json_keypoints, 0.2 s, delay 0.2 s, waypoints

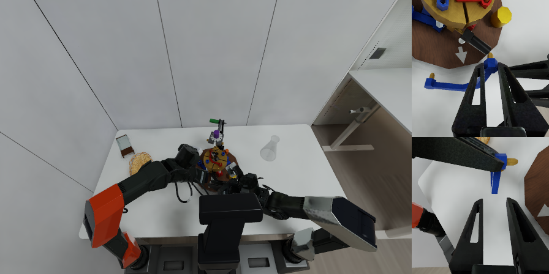R 210 4 168, 48 80 -35, 62 -60 -50, 22. L 241 29 190, 35 -54 -76, -48 -80 35, 13. Camera -75 21 831, 62 0 -79, -3 -100 -2
{"right": {"points": [151.6, -92.5, 210.3, 196.8, 16.1, 178.5, 222.8, -8.9, 157.6]}, "left": {"points": [199.5, 94.7, 281.4, 233.3, 16.3, 195.5, 249.0, 42.6, 183.9]}}

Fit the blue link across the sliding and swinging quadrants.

{"right": {"points": [161.9, -78.2, 203.5, 207.6, 29.6, 170.2, 232.9, 4.9, 150.0]}, "left": {"points": [199.2, 94.9, 280.7, 236.0, 21.9, 192.3, 245.6, 38.0, 185.3]}}
